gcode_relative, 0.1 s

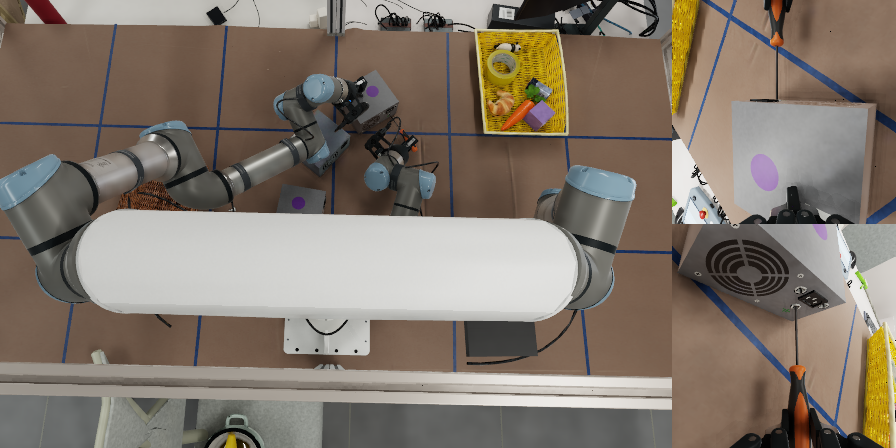R 542 -259 43, 63 -42 -65, 38 -57 73, 23. L 689 -91 100, 39 -42 -82, -45 69 -57, 0. Camera -147 -9 1627, 25 -1 -97, 1 -100 1

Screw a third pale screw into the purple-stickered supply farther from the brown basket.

T1 G91 G1 X3.3 Y0.9 Z0.4 A-0.5 B-0.4 C-0.1 S0.0
